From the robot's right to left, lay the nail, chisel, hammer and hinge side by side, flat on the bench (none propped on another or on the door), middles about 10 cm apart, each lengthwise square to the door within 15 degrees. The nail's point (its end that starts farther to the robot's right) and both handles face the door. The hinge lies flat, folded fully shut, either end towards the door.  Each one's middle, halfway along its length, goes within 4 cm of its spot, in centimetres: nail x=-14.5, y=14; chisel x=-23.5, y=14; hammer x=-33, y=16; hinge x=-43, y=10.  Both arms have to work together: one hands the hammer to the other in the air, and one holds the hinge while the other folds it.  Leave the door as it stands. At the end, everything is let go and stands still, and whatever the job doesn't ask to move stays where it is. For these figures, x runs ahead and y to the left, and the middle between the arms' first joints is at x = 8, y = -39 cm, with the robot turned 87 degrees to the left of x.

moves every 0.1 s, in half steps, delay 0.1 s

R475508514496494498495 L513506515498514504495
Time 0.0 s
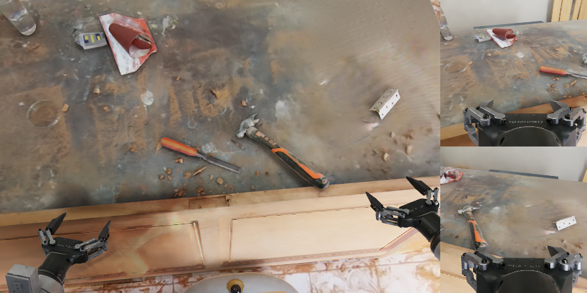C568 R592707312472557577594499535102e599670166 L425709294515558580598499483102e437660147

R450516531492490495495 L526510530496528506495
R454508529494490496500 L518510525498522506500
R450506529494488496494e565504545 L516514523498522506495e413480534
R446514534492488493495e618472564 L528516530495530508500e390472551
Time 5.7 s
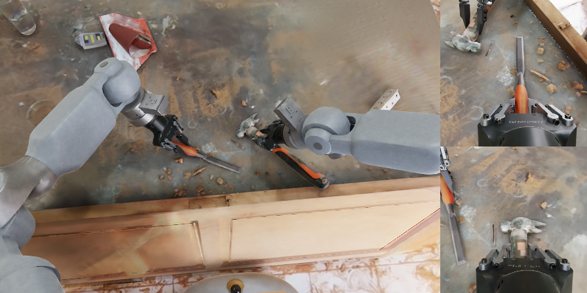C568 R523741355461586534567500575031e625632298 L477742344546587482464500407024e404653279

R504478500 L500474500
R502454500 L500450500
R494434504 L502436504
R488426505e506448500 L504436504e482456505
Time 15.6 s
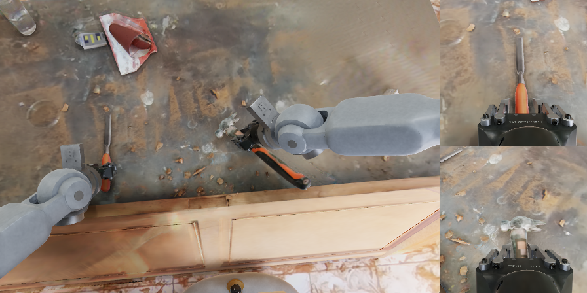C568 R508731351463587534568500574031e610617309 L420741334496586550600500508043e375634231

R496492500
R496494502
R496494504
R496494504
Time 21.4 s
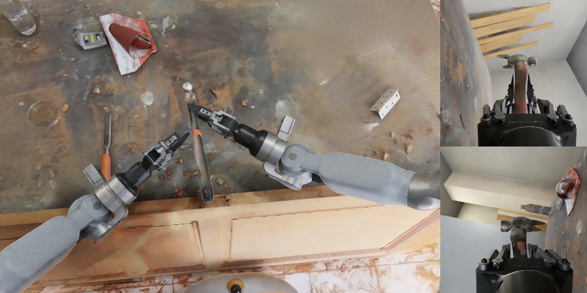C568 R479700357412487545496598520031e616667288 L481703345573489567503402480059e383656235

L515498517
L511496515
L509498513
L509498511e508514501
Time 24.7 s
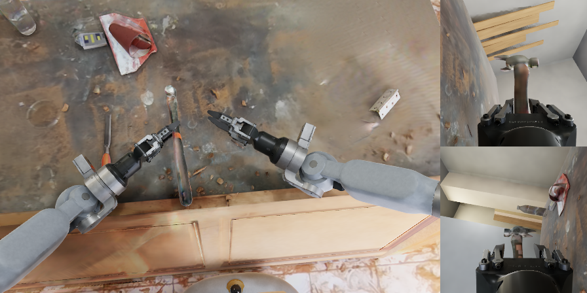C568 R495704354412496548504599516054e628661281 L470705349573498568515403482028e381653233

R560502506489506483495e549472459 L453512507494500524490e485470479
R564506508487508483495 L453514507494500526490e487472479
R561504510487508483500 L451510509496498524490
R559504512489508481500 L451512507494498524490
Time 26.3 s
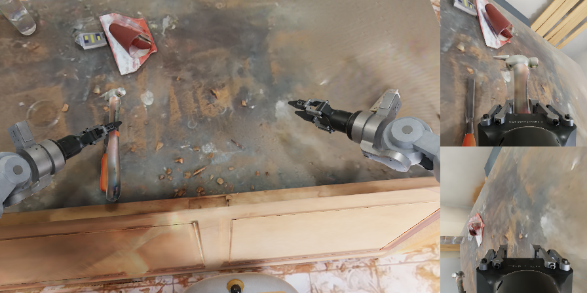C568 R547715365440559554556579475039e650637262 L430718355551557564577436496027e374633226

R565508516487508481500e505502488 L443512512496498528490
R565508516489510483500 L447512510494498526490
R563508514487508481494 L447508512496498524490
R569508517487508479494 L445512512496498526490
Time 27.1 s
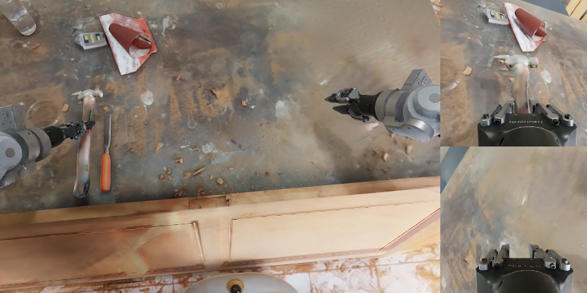C568 R573719369465581547571555456034e650635263 L411723357527576560594467500027e375633229

R559510518487508483494 L451514511494498526490
R565514516485508479494 L447514512494498528490
R561506520489508481500 L453514511496498524490
R559508518489508483500 L455520507497498522490
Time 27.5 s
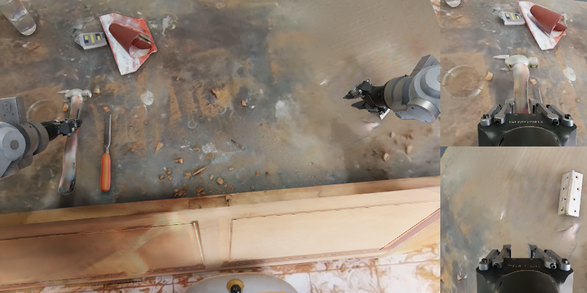C568 R586722373480590540575540447029e648637266 L401726360512581557599485501027e375635232

R565512516487508481500e484520523 L458530503495498522490
R561510516487508481500e482524523 L464530504495498520490
R559512516487508483494 L476544504497500510490
R561514516487508481494 L486558503
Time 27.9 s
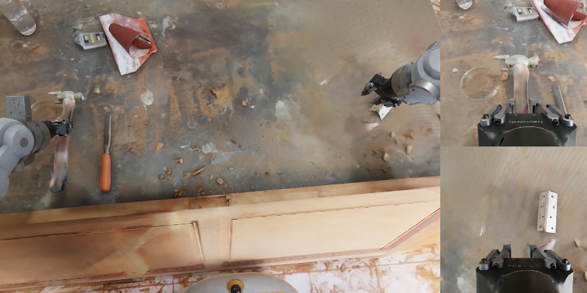C568 R600724375497595531576522439027e644640272 L394731361500583555600499501027e376638235

R561510516489508481500 L486564497
R533506510495504490500 L488542495
R528504508495502492500 L490522499e499492510
R530506506493502491500 L492512501e499488510
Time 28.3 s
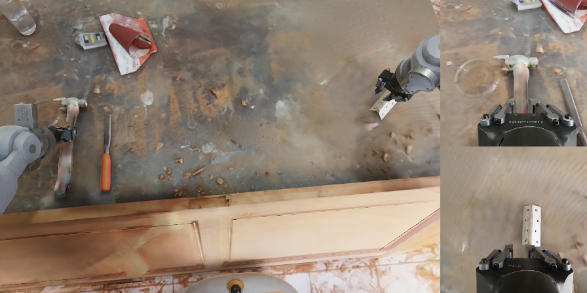C568 R609726377507597525576511436023e641641276 L393740361501584554600498501027e377640237

R530506508495504492500 L492510499
R526504506497504492500 L492510499
R518504505496502494500 L494508500
R514502505496502496500 L496508498
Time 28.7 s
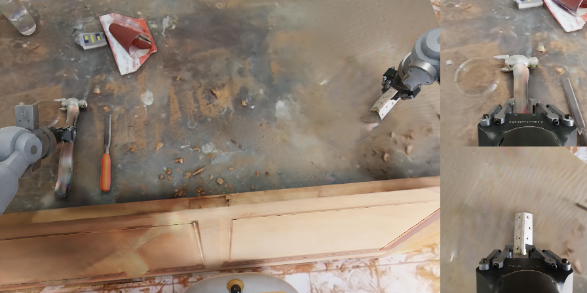C568 R614727379513597522575505434023e640641279 L393741361500584555600499501027e377639238

R514502503 L494508498
R512502503498502496500 L494510498e499490508
R512504503 L494508500e499488510
R510504505496500496500 L494508498
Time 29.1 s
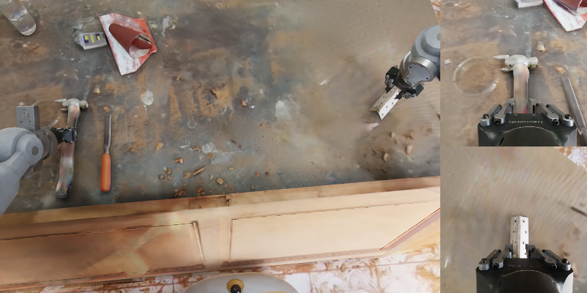C568 R617727379516597520574502433023e639641280 L393742361501584555600499501027e377639239

R510502503 L492506497
L492506497500498502521
L492506497500498502521
L494506496500498502518
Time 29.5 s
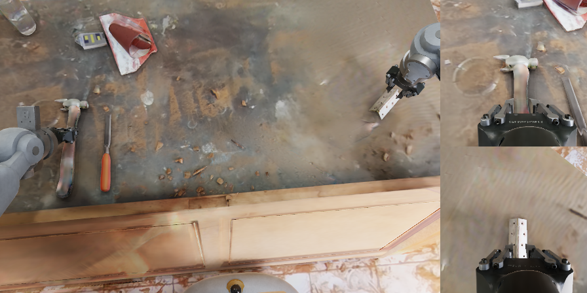C568 R618727380517597519574500432023e638641281 L393742362500583555600499502042e377638240

L494506496498498502506
L494508494
L494506496
L498504496
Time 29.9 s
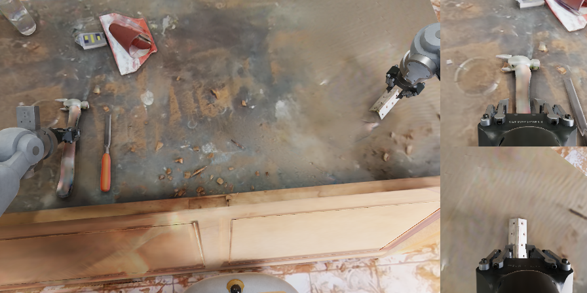C568 R618727380517597519574500433023e638641281 L392742361499584555600500502047e377638240

L500504498
L500504498
hold
hold
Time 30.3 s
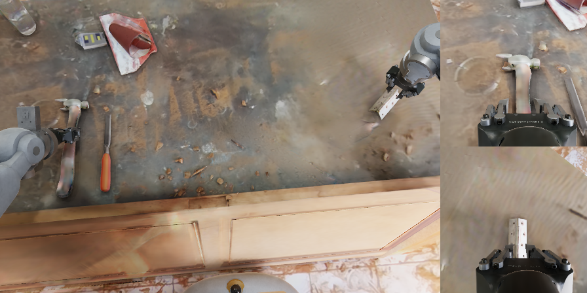C568 R618727380517597519574500433023e638642282 L392743361499584555600500502047e377638240

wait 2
R504528504500502500500
R507558509500504500500
R508562503
R508548501
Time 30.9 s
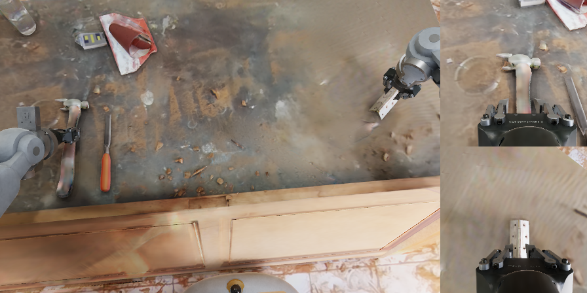C568 R619735381518597519573500432023e636644283 L392743361499584555600500502047e377638240

R506528504
R504522500
R502512500500500500478
R500506498500500500478
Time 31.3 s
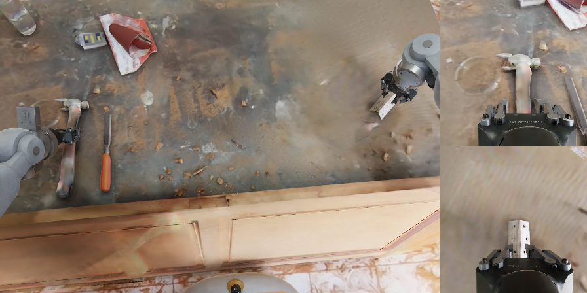C568 R620739382518597519573500431013e635645284 L392743361499584555600500502047e377638240

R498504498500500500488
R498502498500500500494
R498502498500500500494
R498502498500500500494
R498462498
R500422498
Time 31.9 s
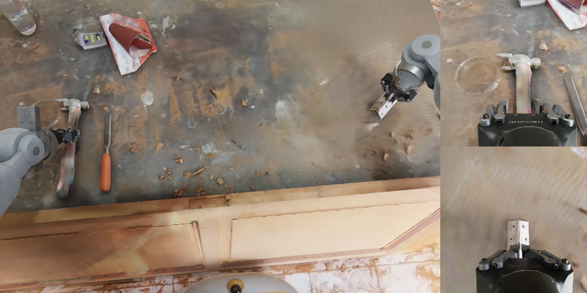C568 R620739381518597518573499431007e635645284 L392743361499584555600500502047e377638240

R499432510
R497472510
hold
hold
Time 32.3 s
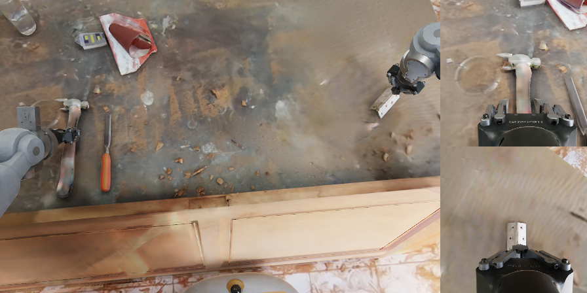C568 R620730382518597519573500431000e636642283 L392743361499584555600500502047e377638240

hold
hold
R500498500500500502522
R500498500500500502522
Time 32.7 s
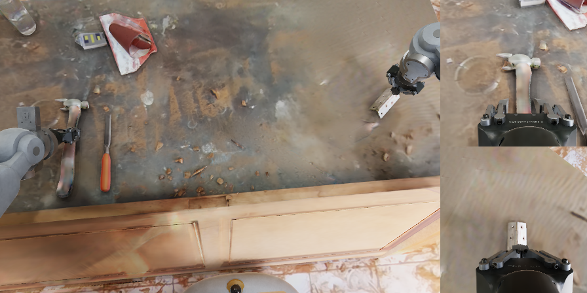C568 R620730382518597518573500431004e637642283 L392743361499584555600500502047e377638240

R502498502500500500518
R500498502500500500505
hold
hold
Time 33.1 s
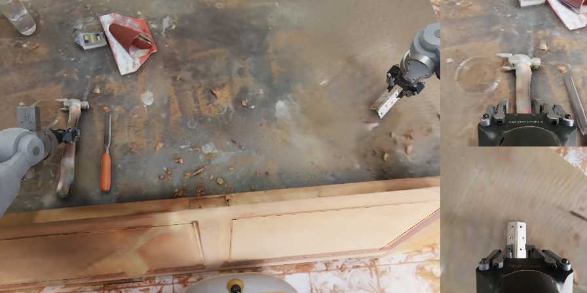C568 R620730382518597518573500431022e636642283 L392743361499584555600500502047e377638240

hold
R500516502
R500532502
R500530498
R502526496
R500522500
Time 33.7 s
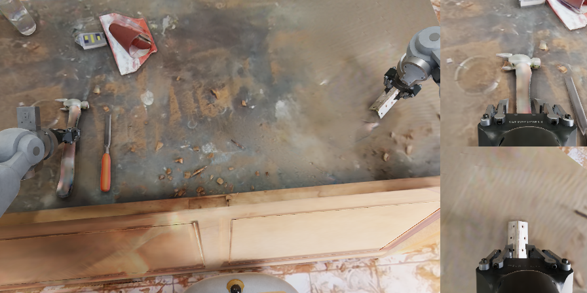C568 R620734382517597519573500432022e636644283 L392743361499584555600500502047e377638240

R500526496
R500522498
R502516498
R502514498
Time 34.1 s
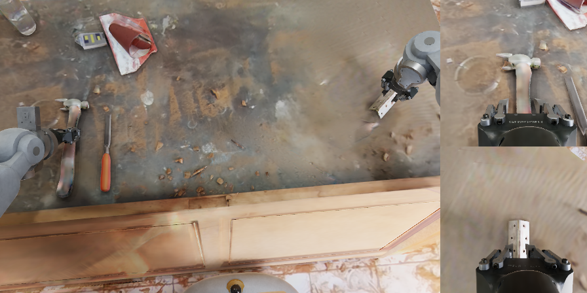C568 R620737382517597519573500432022e635645284 L392743361499584555600500502047e377638240

R502516498
R502516498
R502512498e502492502
R502510498e502490502
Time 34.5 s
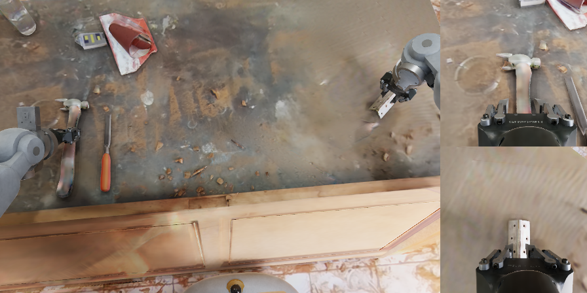C568 R620740382517597519573500432022e634645284 L392743361499584555600500502047e377638240

R502504498502500500478
R502502498502502500478
R502502498500500500488
R500506496498500500494
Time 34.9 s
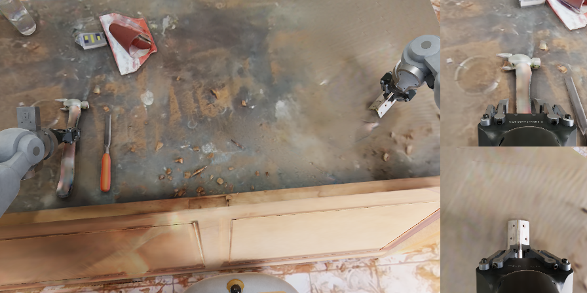C568 R620740383517597520573501431007e635644284 L392743361499584555600500502047e377638240

R500506496498500500494
R500506496498500500494
R500506496
R500506496
R500506496
R500506496
R500506496
R500506496
R500506496
R500506496
R500506496
R500506496
R500506496
R500506496
R500506496
R500488496
R500470496
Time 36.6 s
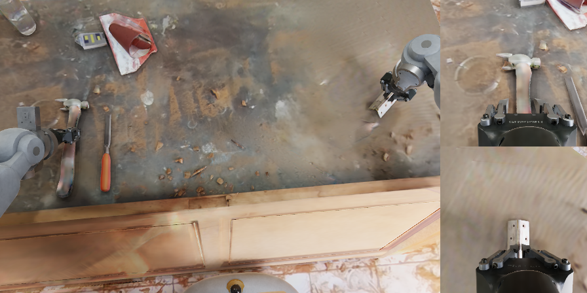C568 R620740382517597518572500431007e635644284 L392743361499584555600500502047e377638240

R500456500
R498450504
R498468504
R498486504
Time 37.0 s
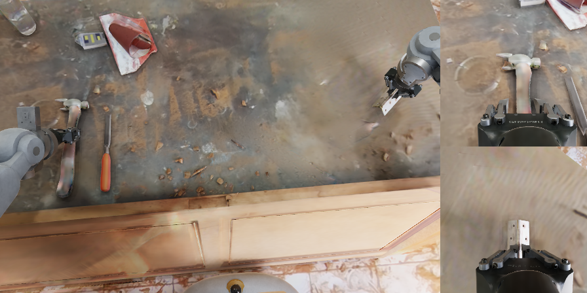C568 R620733382517597518572500431007e636642284 L392743361499584555600500502047e377638240

hold
hold
R476492494506494506494 L502470496
R455484491511488513494 L507440492
R445484486513486517494 L506418496
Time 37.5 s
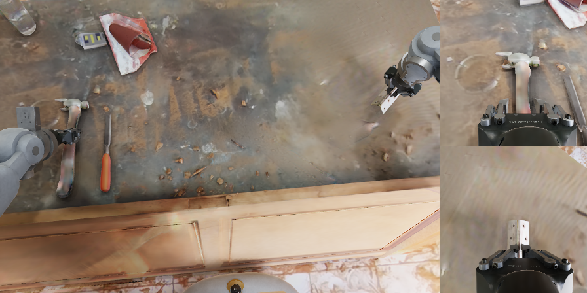C568 R617731382514597521574504433007e638641282 L392740360499584554600500503047e377637239

R465490490507490511494 L508448501
R459488489509490511494 L522464498505504488500
R439482490515484517494 L537466492507508478500
R449484486513486515494 L524466496509506485500
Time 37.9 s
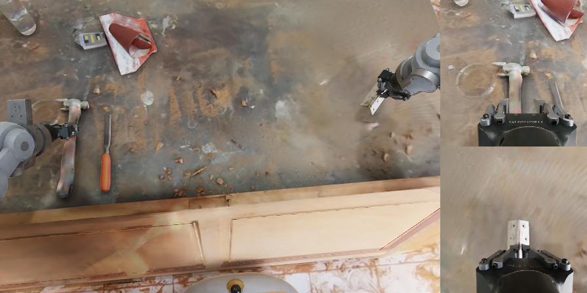C568 R607728380502595530579517441007e642640276 L396730359505583555600494500047e375633235

R449484484511486515494 L534476496509506483500
R437482486515484517494e519506463 L553478494510508475500
R447484486513486513494e514508469 L537482492507506480500
R445486482511486515494 L536482494507506482500
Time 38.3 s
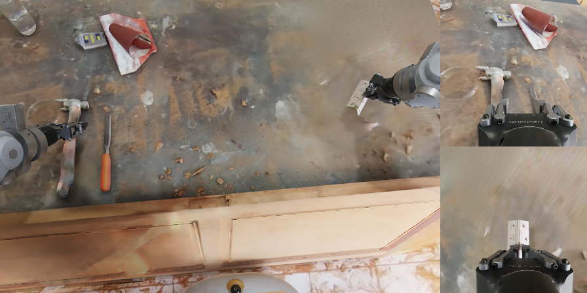C568 R596725378488591538581531451007e646639269 L405725358520578560598479494047e374630230

R437480484515484519494 L550478495510508477500
R449484484511486515494 L539484493507508480500
R449486484511486513494 L535486490507506482500
R437480488515484517494 L543482493509506479500
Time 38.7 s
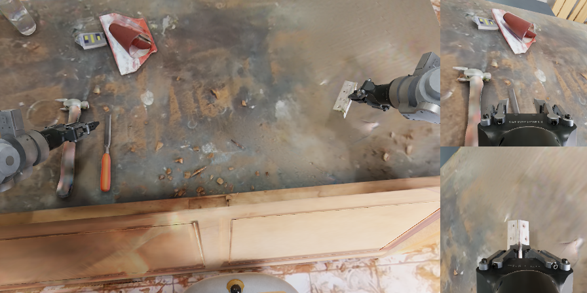C568 R584722375473586544581545463007e648639264 L414722357534570563593466487047e374629228

R449486484511488515494 L537486492507506482500
R451486485511486515494 L537488492507508482505
R439480486515484517494 L543482493508508476505
R449486484511488515494 L533490492505506482500
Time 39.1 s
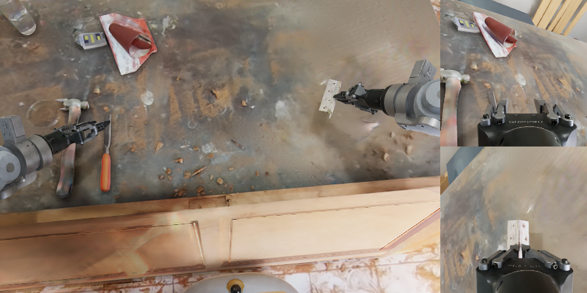C568 R571717372456575549578559478007e650639260 L424717355550558564585451479051e374630228

R447486484513486515494 L536488494507506482500
R441482486515484517494 L548482495510508477500
R449488484511488515494 L538490495505506482500
R449488484511488515494 L534490494505506482500
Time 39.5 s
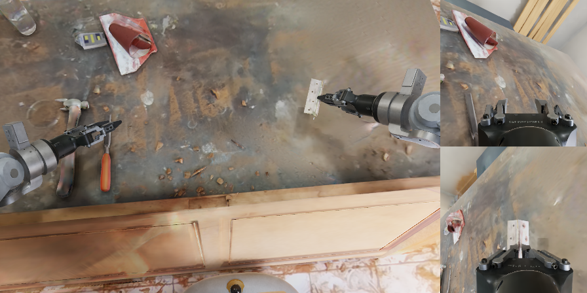C568 R560714370444565551572569491007e650640259 L433715354560548564576441473052e374631229

R435484482515484517494 L544482495509506479500
R445488484511486515494 L536490494507506482500
R445488482511486515494 L537488492505506482500
R437482486515484519494 L540484495507506478500
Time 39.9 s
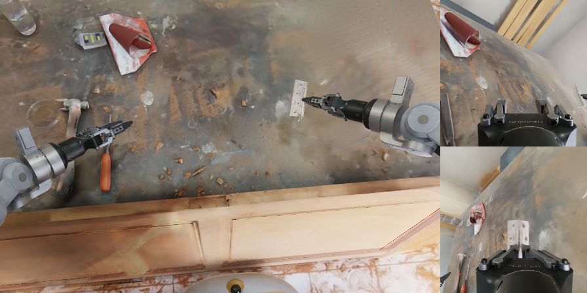C568 R548710367431553550564577506007e649642259 L441711353569535564566433466052e375634231

R449490486509486515494e490528503 L536490494507506482500
R451492487509488515494e488532505 L536492494507506484505
R441480490515486519494 L540484495507508480505
R447488488511488515494 L536488494505506482500
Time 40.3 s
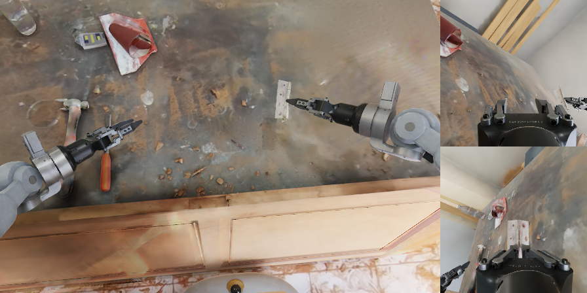C568 R536706364420539546552583520007e647647261 L450708352576521561553426459055e376638233

R449488488511488515494 L532488496507504484500
R441484486515484517494 L538484495509506481500
R449490488511488515494 L536488494505506482500e511536509
R451490491511488515494 L532490496505506484500e514538507
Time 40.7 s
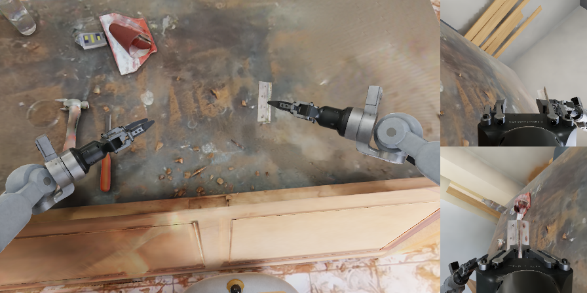C568 R525703361412526541540586532007e643653264 L458705351581508559542422453056e378644236

R441484486515484517494 L536482496509506481500
R449490488511488515494 L534488496507506484500
R449490490511488515494e467546514 L532488496507506484500
R441484488515484519494e459552517 L534482498509506481500
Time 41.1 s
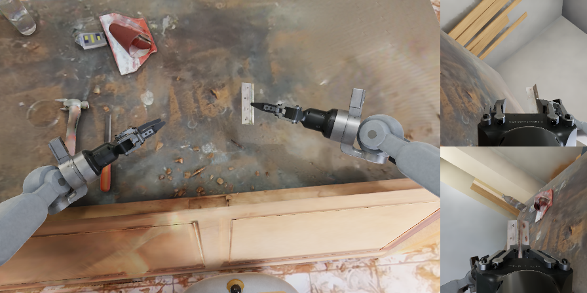C568 R515700358407514534528586542007e639659268 L465703350583497555531420448056e381650238

R449486490511488517494 L532488498505504482500
R452488493511490515494 L528488498505504484500
R449486490513488515494 L530484498507506484500
R449488488511486515494 L532488498507506484500
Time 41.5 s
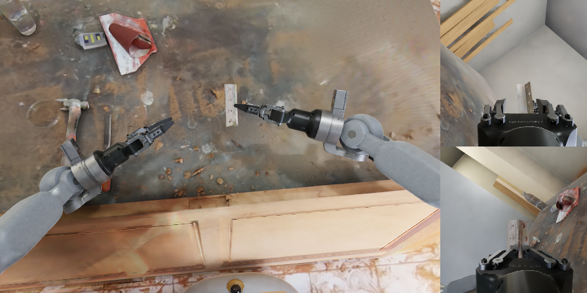C568 R504697355403500525513584552007e632666271 L472700348584484551519420444056e384656242

R472492498505492508494 L514492501505502492500
R480496501506496506494 L508494501502500494505
R476492496508494507494 L512490501505502492505
R472492494506494506494 L516492499505502492500
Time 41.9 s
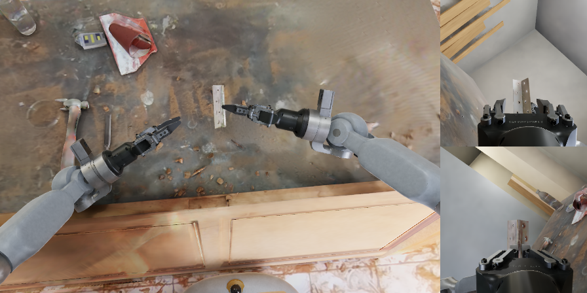C568 R498695354402492519504582557007e626670275 L476698348584476548511420441059e387660244

R478492498506496506494e476520506 L512494501502502494500
R484496499504496504494e480518503 L506494500502500494500
R488496499502496504494 L506494500e508516497
R490496499504498504494 L506496500502502496500
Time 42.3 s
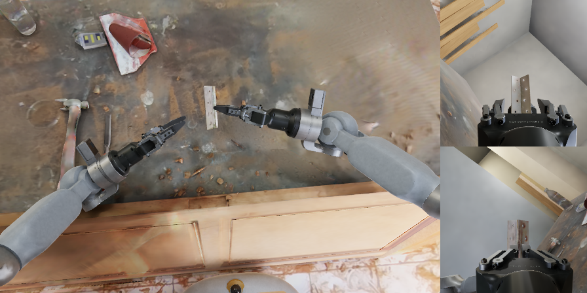C568 R494693353402487515499580560007e621674277 L479697348583472547507421439061e389664245

R488496499504498504494 L506494500
R488496497502496504494 L508496501502500496500
R488496499502496502494 L506494500
R492498501 L504496500
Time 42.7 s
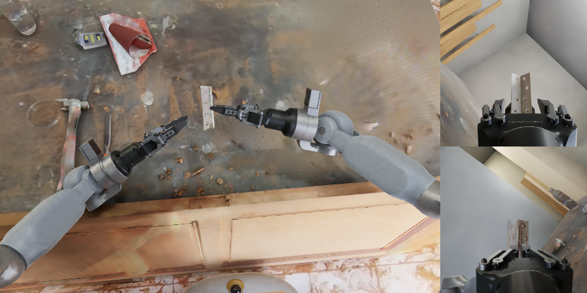C568 R491693352402485513495579561007e619675278 L480697347583469546505421439061e390665245

L500496500
L498496502
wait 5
L519490511
L535482522
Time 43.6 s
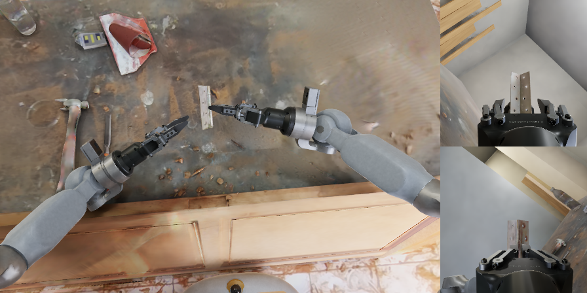C568 R491693353402484512495579561007e619675278 L481696349583470547506421439061e391666246

L541476521
L523486510
L518492507500502500495
L521494509500502500495
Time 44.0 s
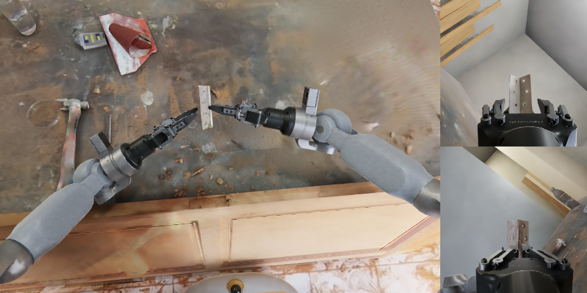C568 R491693353402484512495579561007e619675278 L486693352583469546505421438060e392667248

L523492510
L520496507
L516496505
L510498501500502500489
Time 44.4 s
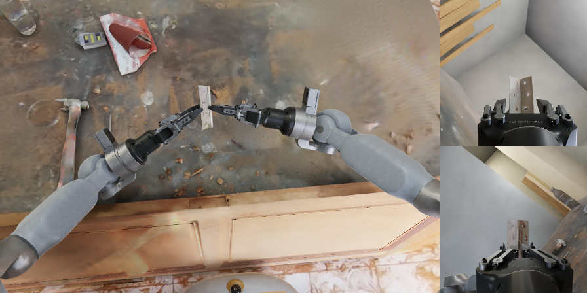C568 R491693353402484512495579561007e619675278 L489692354583469546505422438056e393667249

L504500498500502500489
L498502498500500500484
L496502496500500500490
L494502496500500500485
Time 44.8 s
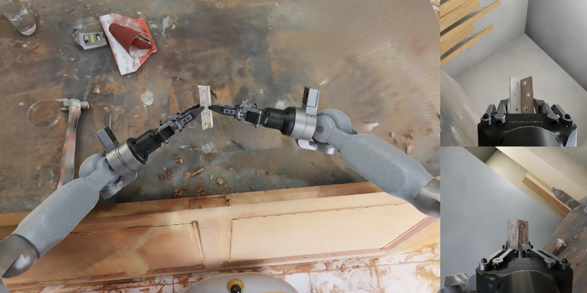C568 R491693353402484512495579561007e619675278 L489692354583468546504422438042e393667250

L492502497500500500488
L492504499500500502482
L490506501498500502487
R500496498 L490508503498500502482e501504492
